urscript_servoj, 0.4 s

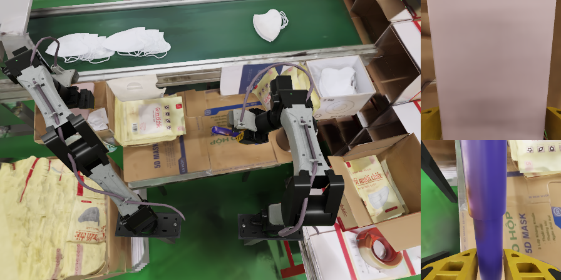R joints 2 83 71 -74 -39 -93, 249 -85 195, 2 64 -77, 99 8 9, 18. L joints 39 120 122 -89 9 33, 337 433 186, 14 -8 -99, 8 -99 10, 80. Camera -117 -5 967, 41 1 -91, 2 -100 0
servoj([0.0342, 1.4498, 1.2347, -1.2998, -0.6882, -1.6237]) # right
rq_move(205) # right
servoj([0.6734, 2.1016, 2.1321, -1.5508, 0.1605, 0.5782]) # left
rq_move(39) # left

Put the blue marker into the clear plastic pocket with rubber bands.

servoj([0.0379, 1.4463, 1.2510, -1.3029, -0.6945, -1.6136]) # right
rq_move(255) # right
servoj([0.6734, 2.1016, 2.1280, -1.5496, 0.1605, 0.5782]) # left
rq_move(151) # left
